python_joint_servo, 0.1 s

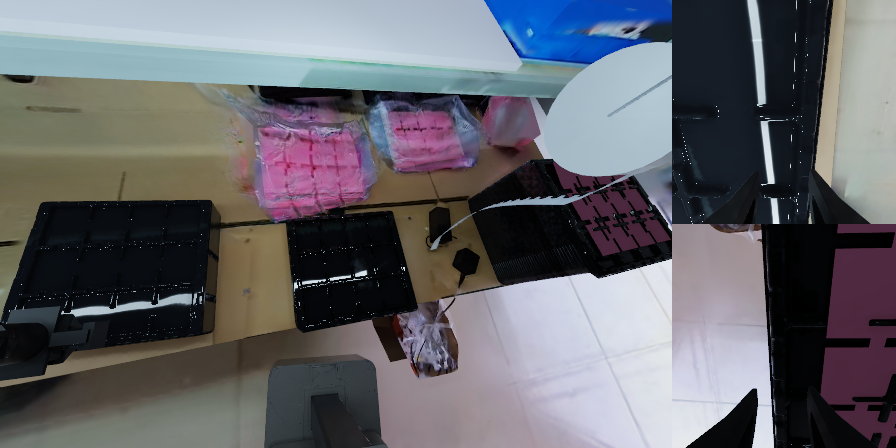R joints -24 -65 19 54 28 34 81, 503 -776 343, -1 0 -100, 99 15 0, 32. L joints -18 53 0 -84 -36 -1 68, 367 589 141, 1 0 -100, -100 -7 -1, 33. Torso joints -65. Base. Camera 388 187 739, 36 -19 -91, -3 -98 19
right.servo_j([-0.415, -1.138, 0.323, 0.947, 0.480, 0.588, 1.414])
right.gripper.move(0.032)
left.servo_j([-0.308, 0.924, -0.004, -1.464, -0.630, -0.019, 1.183])
left.gripper.move(0.033)
torso.move(-0.065)
base.move(0.000, 0.000, 0.000)

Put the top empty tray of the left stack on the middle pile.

right.gripper.move(0.034)
left.servo_j([-0.325, 0.924, 0.002, -1.477, -0.630, -0.017, 1.175])
left.gripper.move(0.034)
